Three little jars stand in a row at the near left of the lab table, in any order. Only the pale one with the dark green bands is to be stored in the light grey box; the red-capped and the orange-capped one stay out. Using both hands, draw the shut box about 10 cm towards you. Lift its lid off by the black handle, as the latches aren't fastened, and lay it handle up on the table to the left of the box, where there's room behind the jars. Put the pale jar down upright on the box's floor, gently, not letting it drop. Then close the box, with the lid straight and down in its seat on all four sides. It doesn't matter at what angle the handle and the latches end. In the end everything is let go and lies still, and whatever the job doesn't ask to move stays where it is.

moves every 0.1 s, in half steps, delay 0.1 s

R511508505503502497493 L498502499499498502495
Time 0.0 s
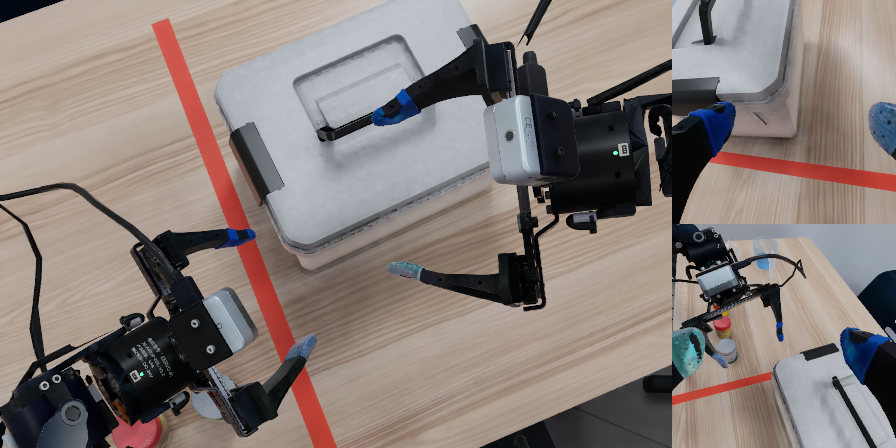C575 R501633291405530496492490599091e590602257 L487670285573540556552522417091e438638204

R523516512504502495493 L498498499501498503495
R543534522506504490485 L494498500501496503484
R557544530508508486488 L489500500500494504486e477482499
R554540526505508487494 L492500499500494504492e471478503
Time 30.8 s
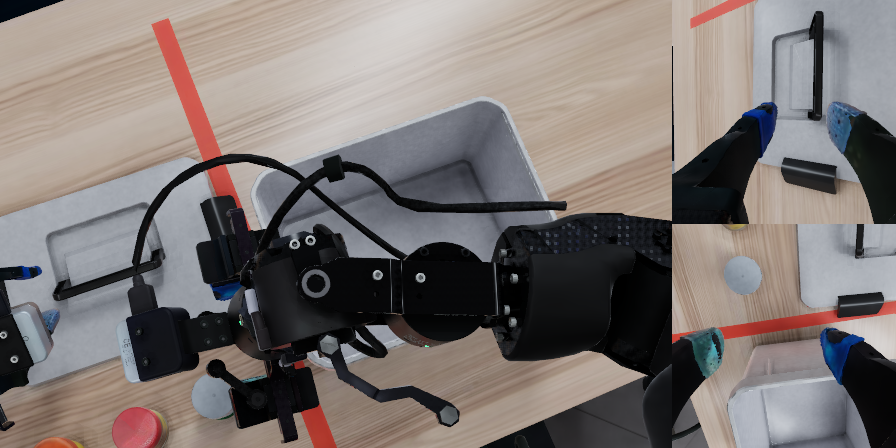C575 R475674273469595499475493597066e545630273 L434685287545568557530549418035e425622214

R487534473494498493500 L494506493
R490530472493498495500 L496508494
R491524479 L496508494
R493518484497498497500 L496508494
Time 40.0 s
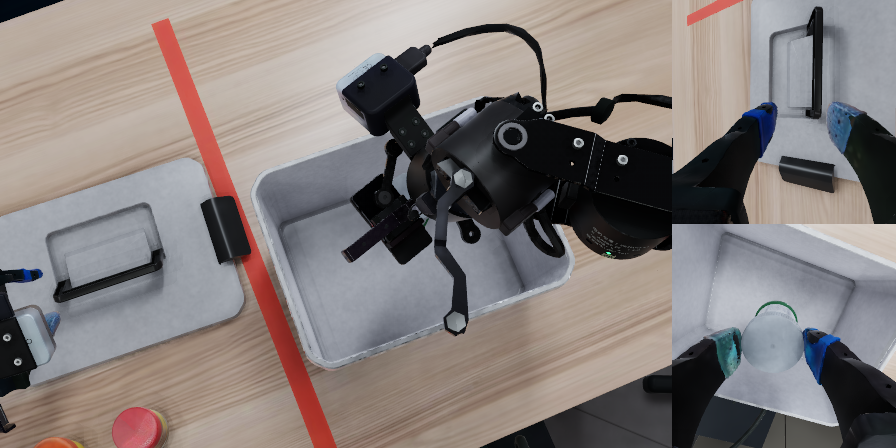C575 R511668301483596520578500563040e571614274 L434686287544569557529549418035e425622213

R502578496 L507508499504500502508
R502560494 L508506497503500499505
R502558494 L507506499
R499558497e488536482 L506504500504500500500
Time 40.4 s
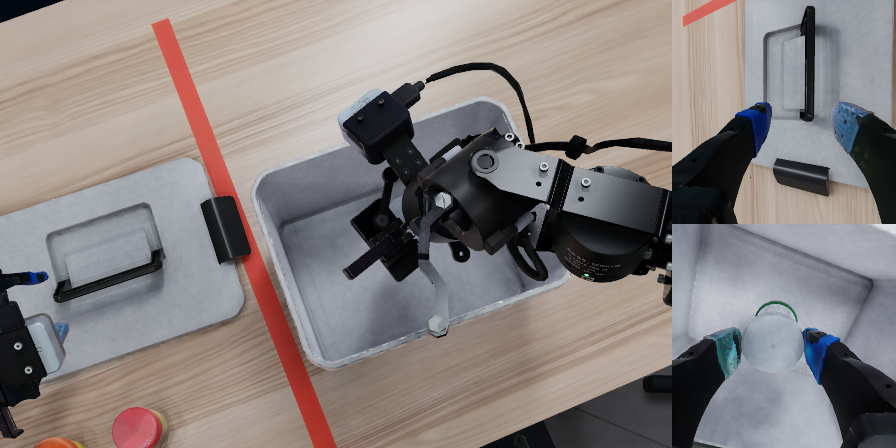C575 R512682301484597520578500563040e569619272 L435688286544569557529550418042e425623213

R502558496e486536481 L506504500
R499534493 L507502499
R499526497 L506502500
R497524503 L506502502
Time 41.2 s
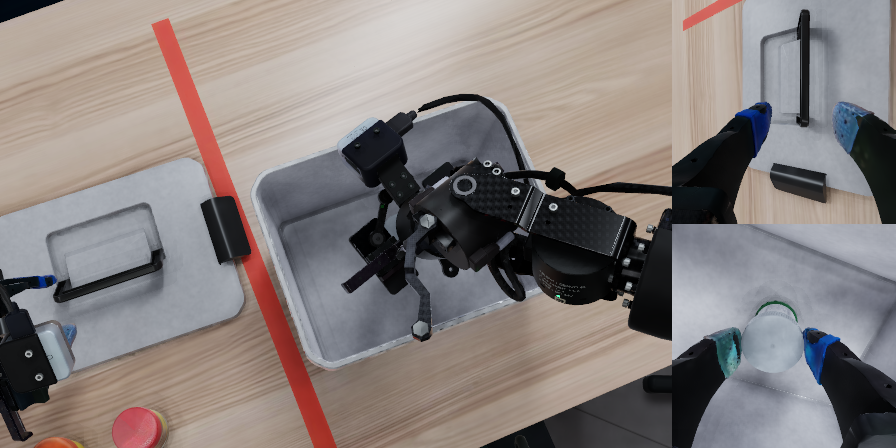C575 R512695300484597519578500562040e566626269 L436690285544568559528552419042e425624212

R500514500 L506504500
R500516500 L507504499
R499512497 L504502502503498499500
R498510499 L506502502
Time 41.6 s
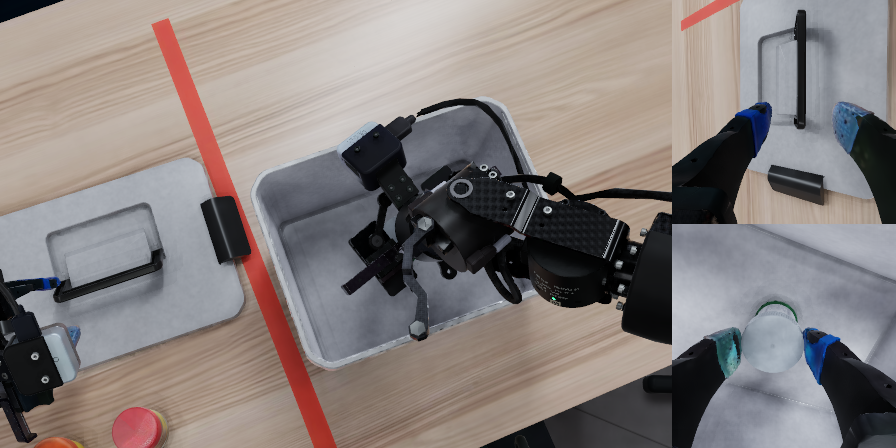C575 R512697300484597519578500562040e565627269 L437690285543568559528553420042e426624212

R498510499 L506502500
R500506500 L506502502
R503506499 L505498504
R503506497 L505498504
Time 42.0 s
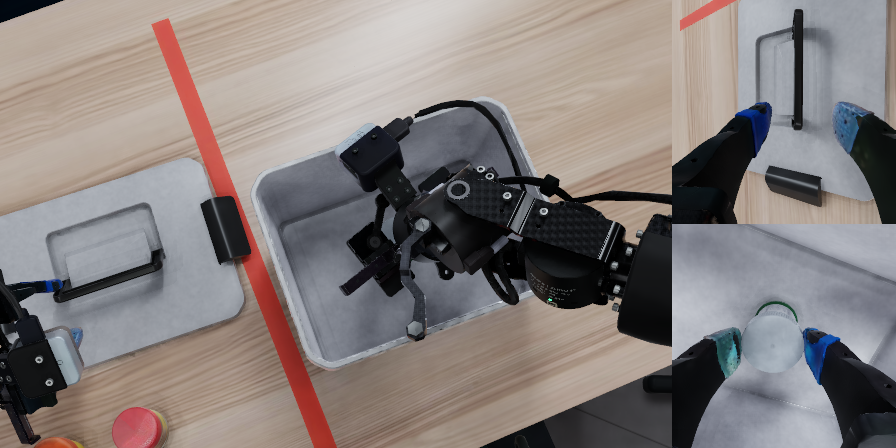C575 R511698301484597520578500563040e565627268 L437691285543568560528553420042e426624211

R503506497
R502506496
R503506497 L504498502
R503506497 L503498503
R503506497
R503506497
R503506497
R502506496
R503506497 L503504508
R503506497 L508512512
R503506497 L520522521502502501495
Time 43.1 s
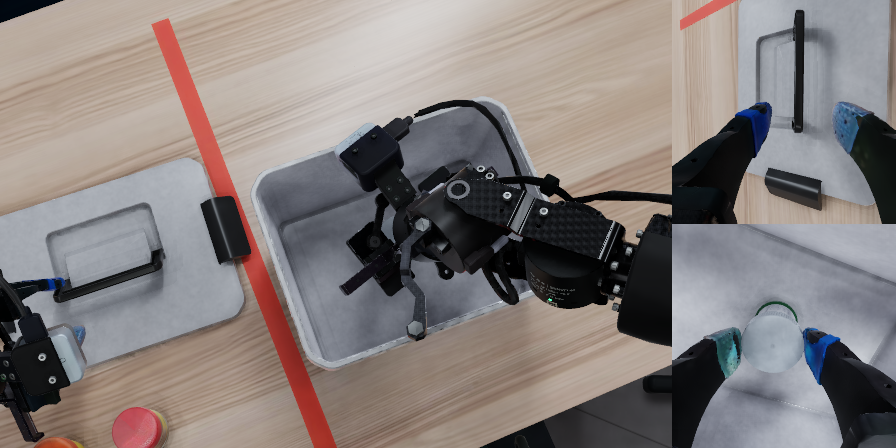C575 R511698301484597520578500563040e565627268 L437692286543568560529553420042e427625213

R503506497 L527530528502502501495
R503506497 L531532530501502498485
R503506497 L530526527501502498487
R502506496 L520518519500502500493
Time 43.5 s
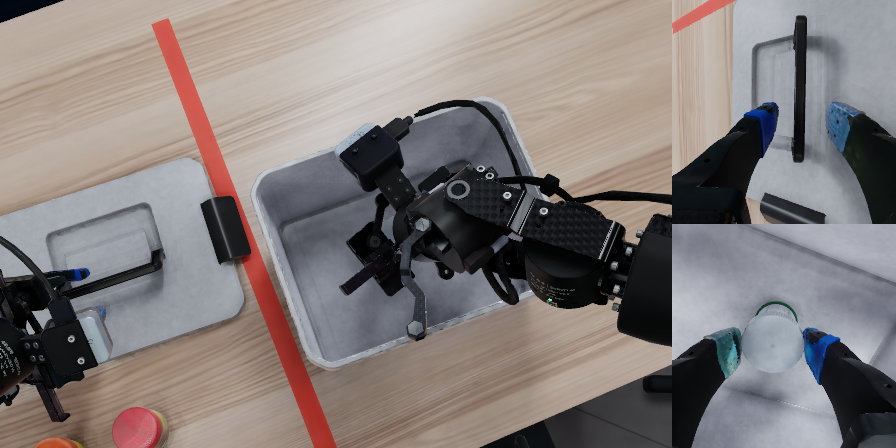C575 R511698301484597520578500563040e565627268 L441698290542567561529554421030e431629218

R503506497 L514510512
R503506497498498499516 L506506507500502500473
R503506497498500499516 L503502503500502500473
R503506497498500499513 L502500501500502500486
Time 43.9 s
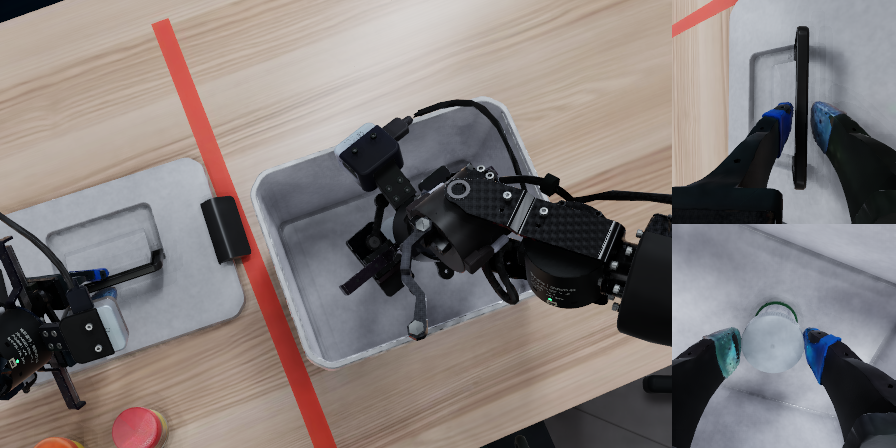C575 R511698301484597520578500563047e565627268 L443700293543567561529554421010e434630222

L501500498498500499493
L501502498497500501493
L501502498497500501493
hold
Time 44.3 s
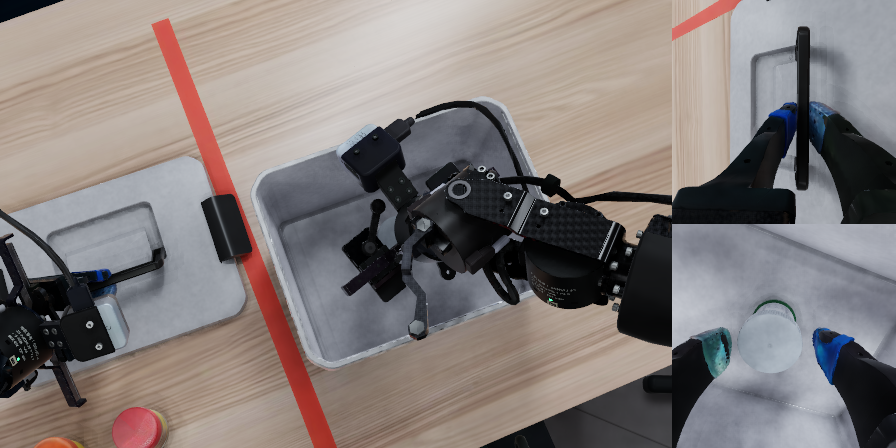C575 R512699301484597519578500563054e565627268 L444700293543566561529554421007e434630222

R499490497 L497496497
R501478498 L495488496
R500452500 L496462494
R501432507 L485440494
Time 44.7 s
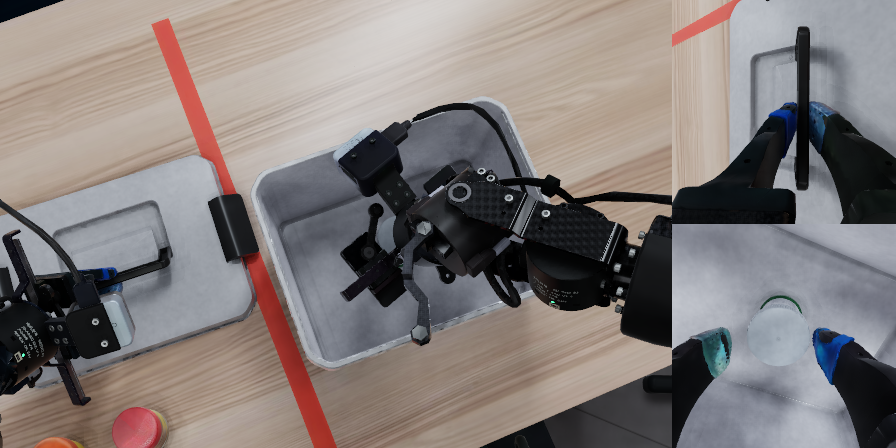C575 R511697299484597518577501564054e566626269 L445698293544568559528553419007e433629221

R503414510 L482408497
R509408510e524474504 L481390499
R522404509e532468500 L484376502506500500493
R529402508 L488374504506500500493
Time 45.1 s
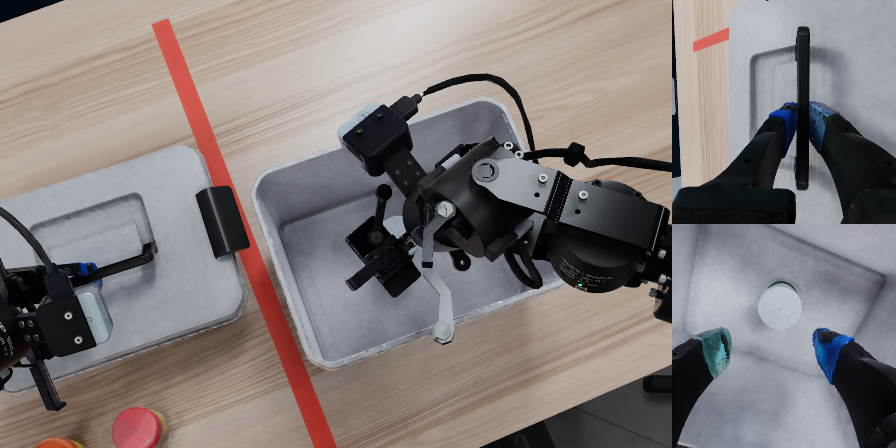C575 R513679299484597517576501564054e571620270 L444679291544569558528551419007e425622212

R538406507 L500382504506500500493
R539410510 L513390505506498500493
R531434508 L518418503e481458488
R522454509 L516440504e483460495
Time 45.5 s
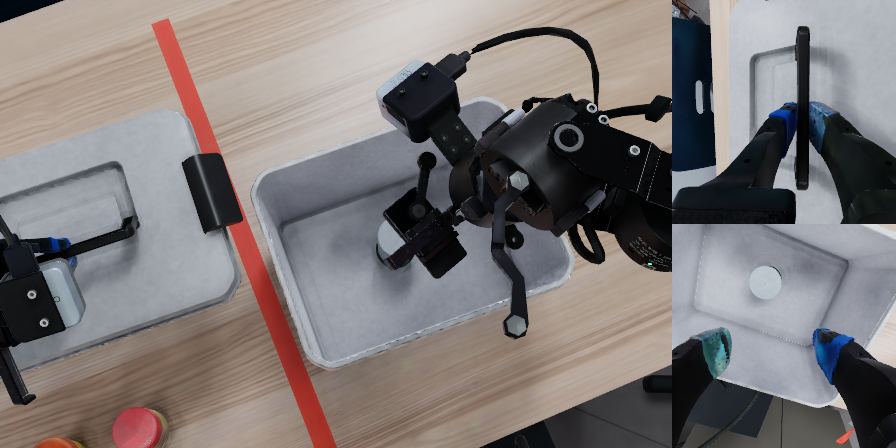C575 R519665299484597518577501564054e577614269 L446662292544568559529552420007e421616208

R510476502 L502470501
R505488504 L496480505
R502496501 L497490501
R502496501 L499494502
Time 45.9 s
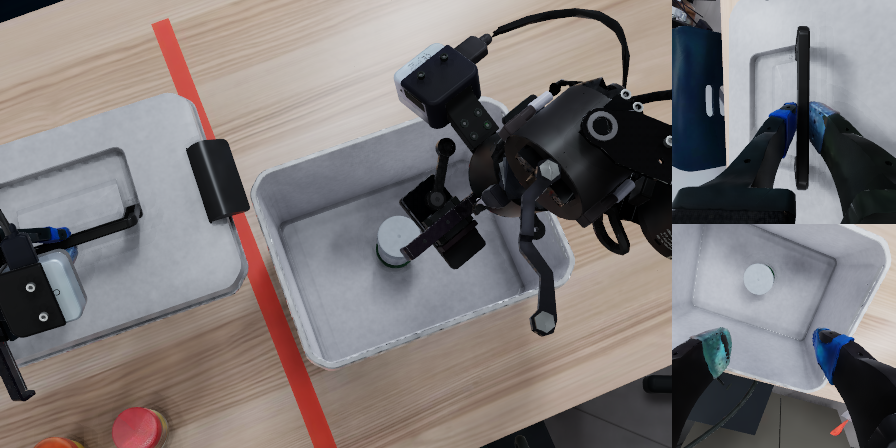C575 R521661300484597519577500563054e579612269 L447657292543568560528553420007e419612207

R502496501 L499492502
R500496500 L499492502
R499496502 L499492502
R499496502 L499492502
L499494502
L499494502
L499492502
L499492502
L499494502
L499494502
L499494502
L499494502
L499494502
L499494502
L499494502
hold
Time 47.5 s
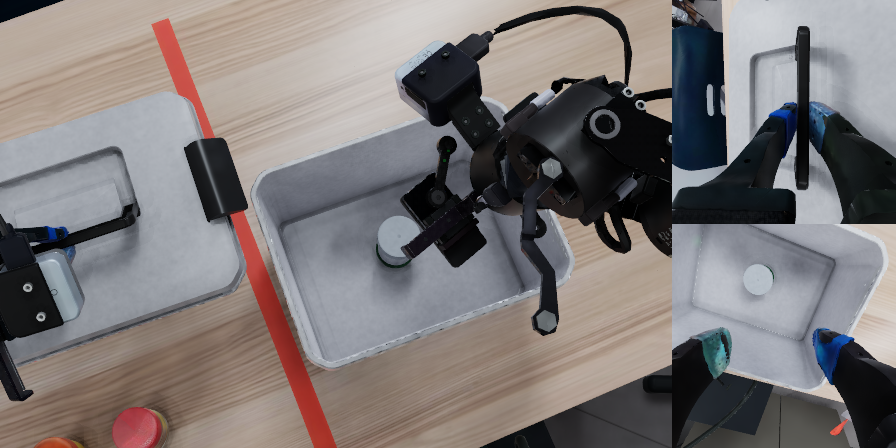C575 R521661300484597519577500563054e579611269 L447656292543567560529553420007e419612207

hold
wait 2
R507502503502498501500 L517500500
R513502505504498500500 L532500502
R524504510506498500500 L556502501
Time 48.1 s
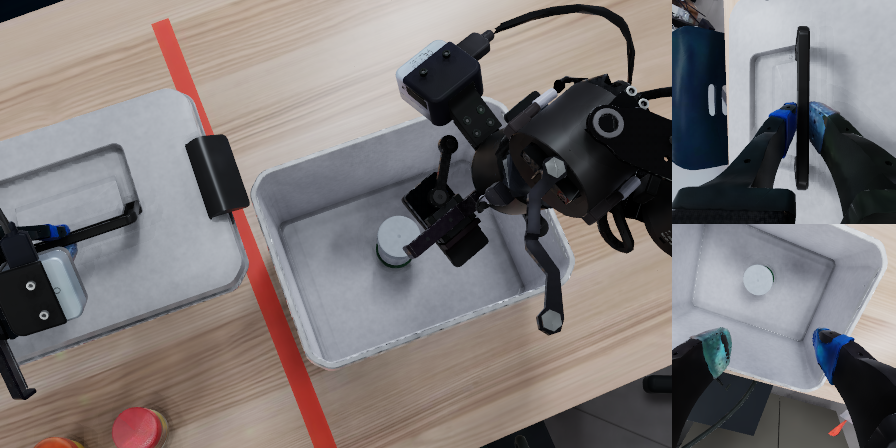C575 R522660300484597520577500564054e579611268 L448656292543567561529553421007e419612207

R530508512507496503500 L570502503e501500518
R532510511506498500500 L575500501e502498522
R537510511506498500494 L571500501
R540510514509496504494 L571498507
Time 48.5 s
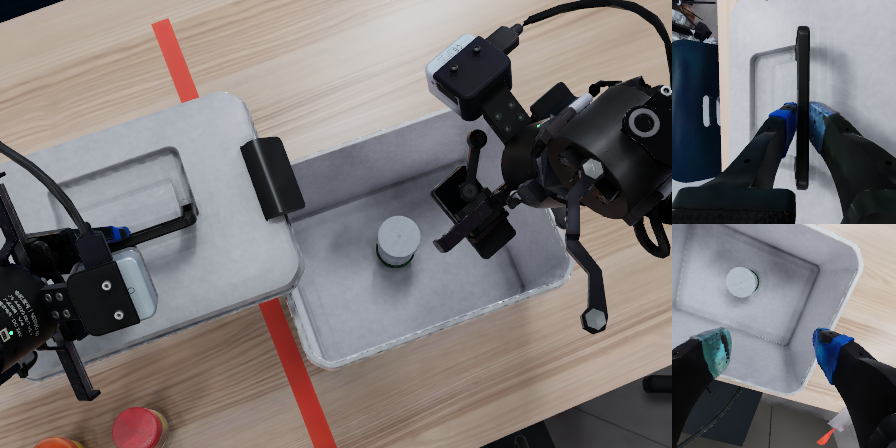C575 R526661303481595525575498566053e584608265 L459657292542568561530553420007e419612210

R547510517510496502500 L585500504
R552512517511496500500 L589502499
R553512519511496500500 L587504499
R554514520510496502500 L587502499498504499493
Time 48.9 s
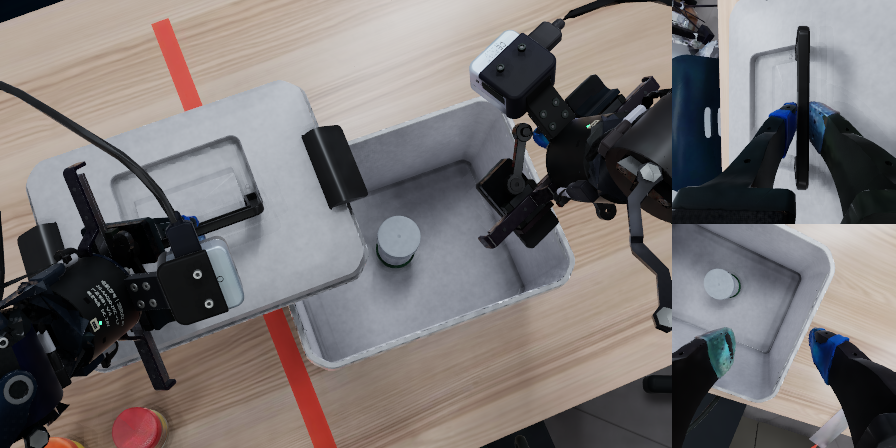C575 R533662307476592532572495569049e588602260 L473656294541567562530554421007e422616215

R555514518510496502494 L589502499
R556516516509498499494 L590500502
R556516516509498499500 L589500499499504497493
R554514516510496502500 L590502498e555548535
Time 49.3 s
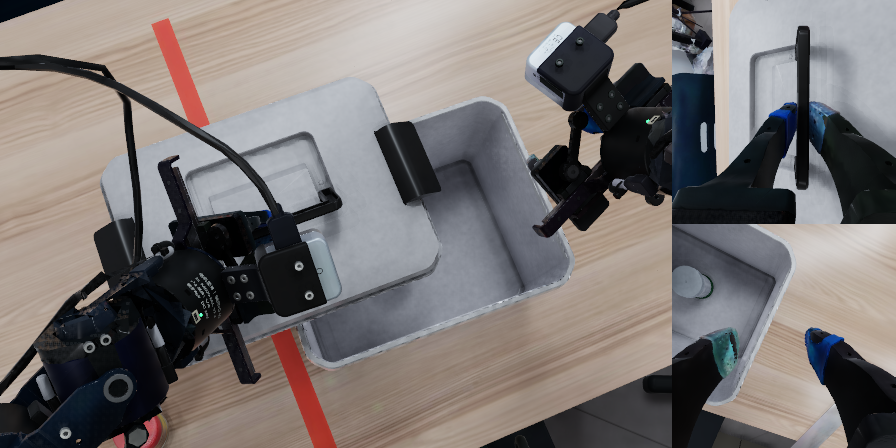C575 R541663312471588538570492571044e592596256 L487657295541568561530553421007e428622223

R554514516508496501500 L589502499e561550531
R550514514507496499500 L582504499
R534510507505498498500 L555504499
R526510504503498497500 L541504500
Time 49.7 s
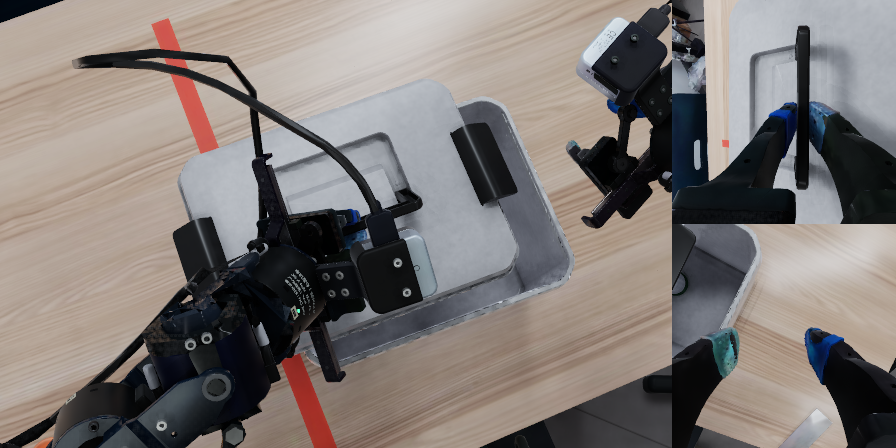C575 R549664315468584543568489572044e593592254 L502657295543568560530552420007e437629229

R522508505504498500500 L538508502
R524508505504498500500 L539508499500500500493e542528504
R521508502 L536506497e539530499
R519508501 L531504498
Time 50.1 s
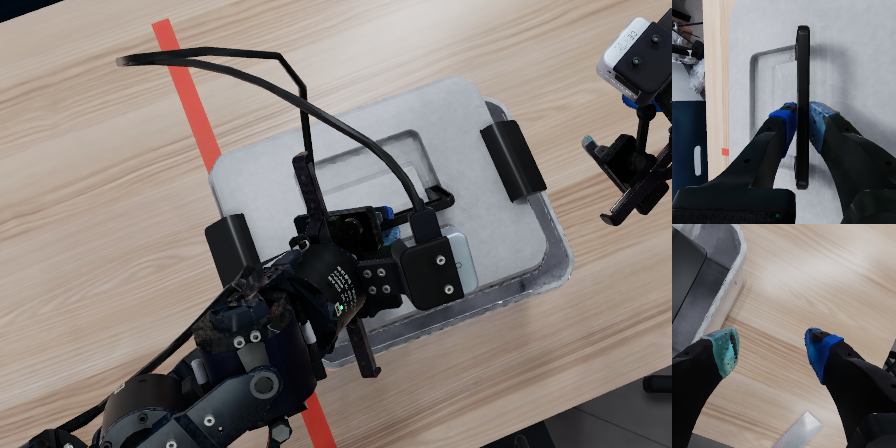C575 R552665317467582546567487573044e593591253 L508658296542568560530552420007e442631231

R515508500501498498500 L525504497
R512506498 L513500501
R512506498 L513504499
R511506500502498501500 L515508500
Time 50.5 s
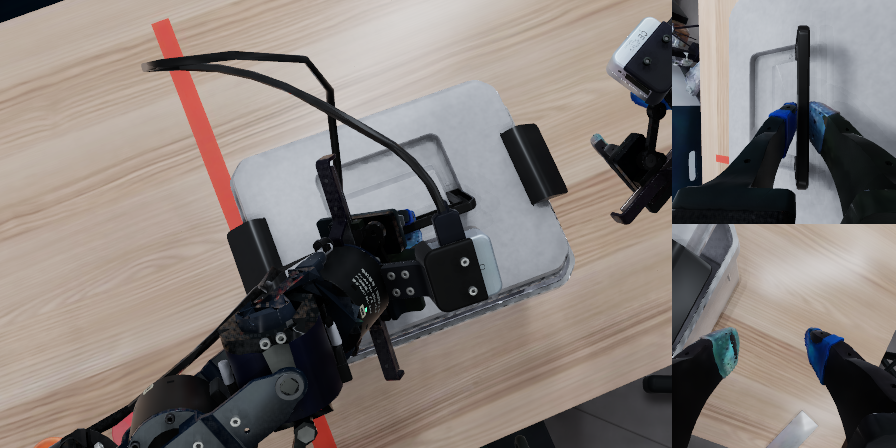C575 R554665318466582546566486574044e593591253 L512659295542568560530552420007e446634232

R514506502 L520506499e525516497
R515508500 L518506499e524516495
R512506498 L514502497
R506506496 L508502497
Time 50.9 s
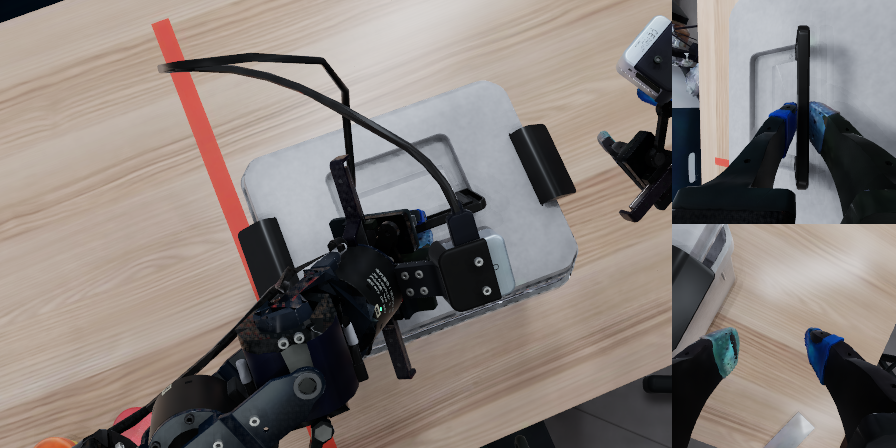C575 R555666318465581547566486574044e593591253 L514660295542568560530552420007e448635231

R504506495
R504506495
R503504497
R503504497
R503504497
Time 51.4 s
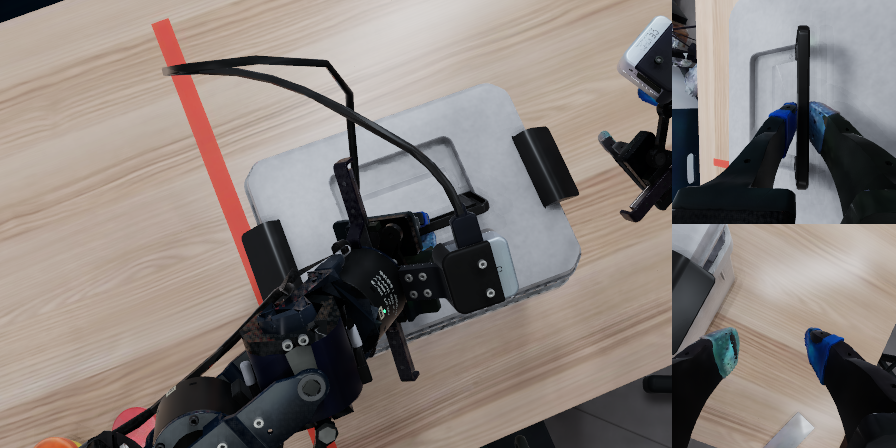C575 R555666318465581547566486574044e593591253 L514660295542568560530552420007e449636231

R503504497
R503504497
R503504497
R503504497
R503504497
R503504497
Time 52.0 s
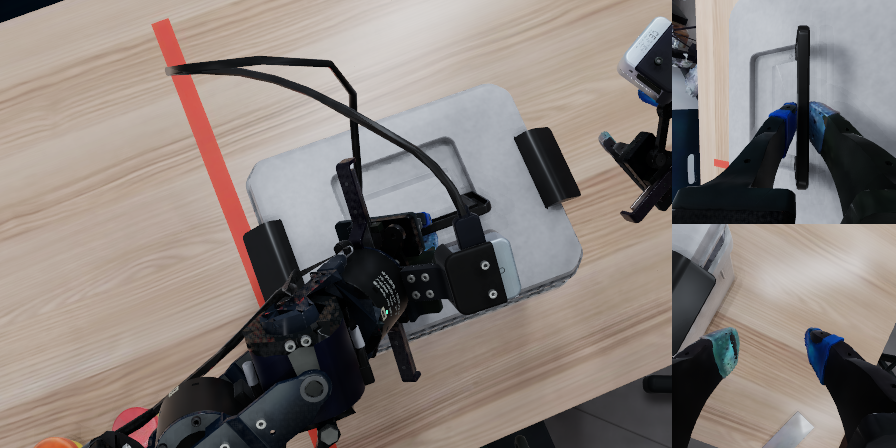C575 R555666318465581547566486574044e593591253 L515660295542568560530552420007e449636231

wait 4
L500502500
L500506500
L501510498
L503516497
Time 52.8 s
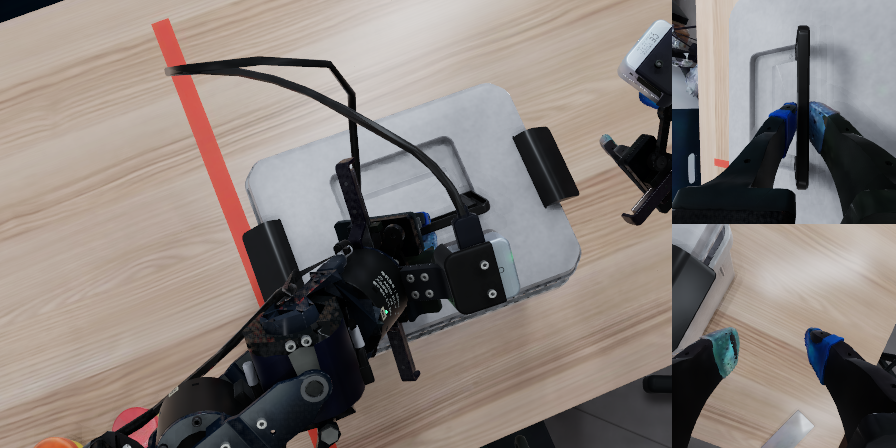C575 R556666318466582546566486574044e593591253 L514661295542568560530552420007e449636231

L502520496
L501520498
L499514497
L498514499e507510488
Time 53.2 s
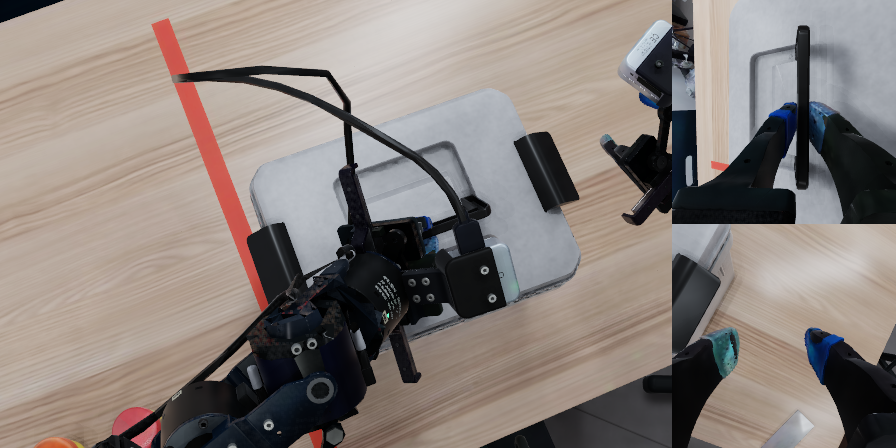C575 R556666318466582546566486574044e593591253 L515663295542568560529552420007e450637230

L498514499e507510488
L501514498
L503510497
L501510498
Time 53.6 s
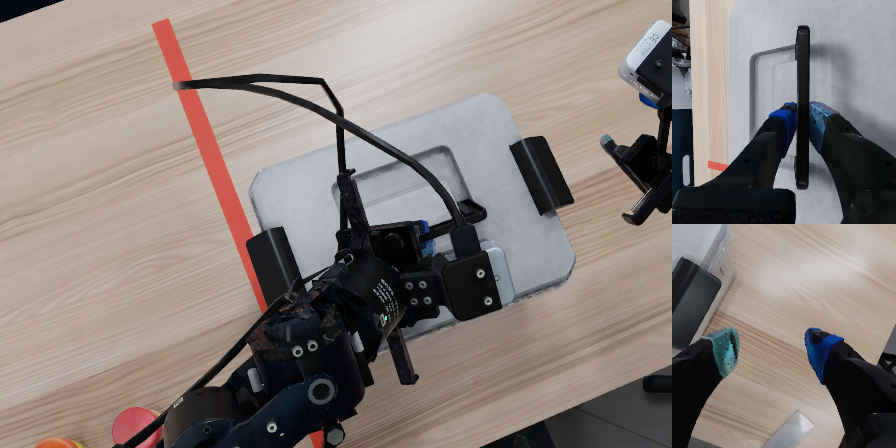C575 R556666318466582546566486574044e593591253 L515665295542568560530552420007e450638229

L501508498
L501506498
L501504498
L499504497
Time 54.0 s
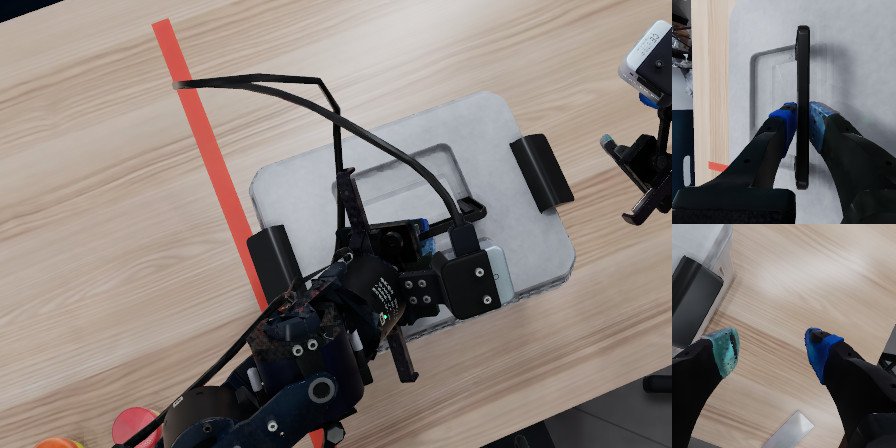C575 R556666318466582546566486574044e593591253 L515665295542567561530553420007e450638229

L499504497
L499506497
L499506497
L499506497
L499506497
L499506497
L499504497
L499504497
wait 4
L501502498500500500529
L501502498500500500529
L500502500500500500522
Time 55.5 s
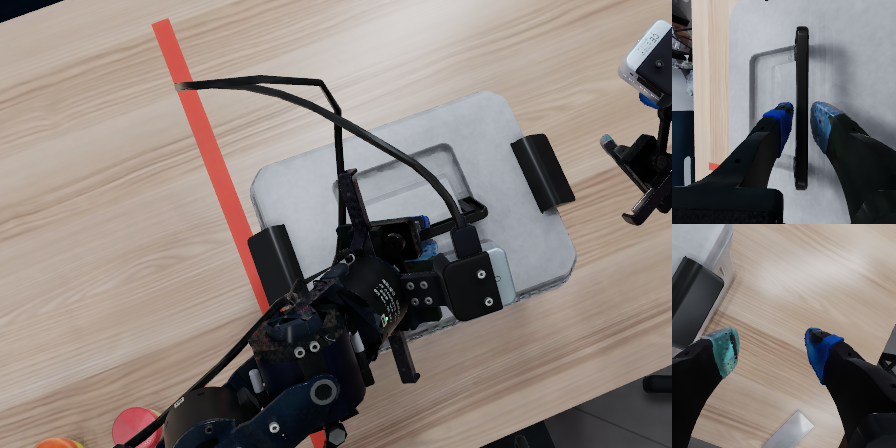C575 R556666318466582546566486574044e593591253 L515666295543567561530553421022e450638229

L500500500500500500505
hold
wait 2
L489486489
L479474476
